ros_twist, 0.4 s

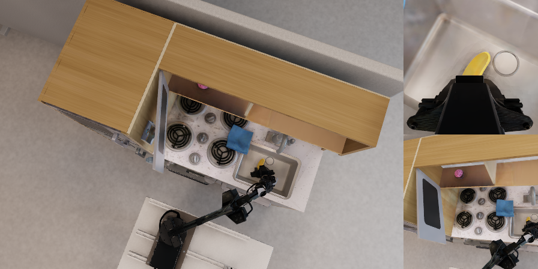R 343 -262 17, 40 20 -89, 44 -90 -1, 25. Camera 171 -56 1433, 16 6 -98, 33 -94 -1

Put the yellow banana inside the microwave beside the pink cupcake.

twist: {linear: {x: -0.009, y: 0.001, z: 0.112}, angular: {x: 0.00, y: 0.00, z: -0.01}}
gripper: {position: 0.000}
